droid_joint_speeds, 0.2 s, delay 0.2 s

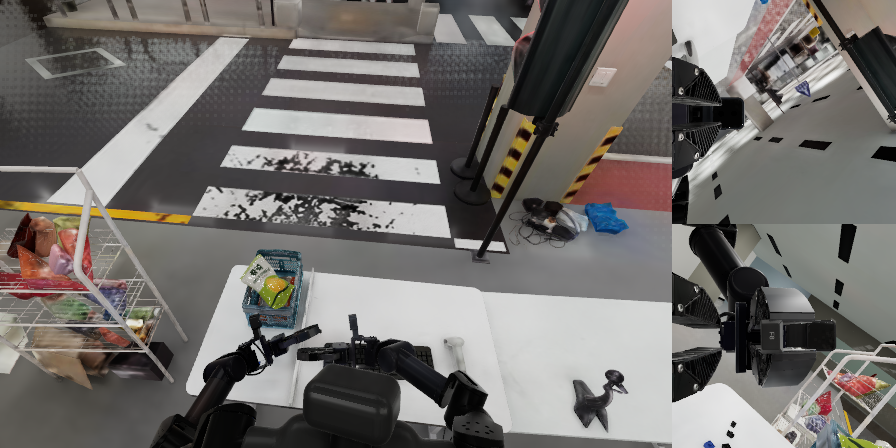R joints -39 -22 68 -73 -76 22 46, 355 159 211, -10 99 -1, 61 6 -79, 17. L joints -4 38 -17 -87 74 27 -59, 423 116 260, 36 -91 22, -62 -6 79, 15. Camera -101 31 1332, 69 3 -72, 6 -100 2

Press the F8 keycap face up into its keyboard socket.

[0.07, -0.17, 0.02, -0.08, 0.41, -0.57, 0.16, 0.81, 0.10, 0.23, 0.18, -0.06, 0.59, 0.57, 0.42, 1.00]
